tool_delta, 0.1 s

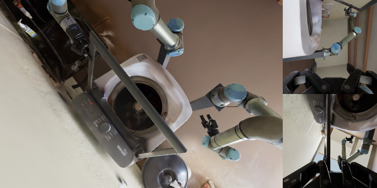R -251 771 346, 61 24 -76, 66 38 65, 36. L 453 1140 57, -43 -5 90, 13 -99 1, 88. Camera 1806, 0 98 18, 100 0 0

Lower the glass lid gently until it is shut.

R498517502497499494499 L500500500
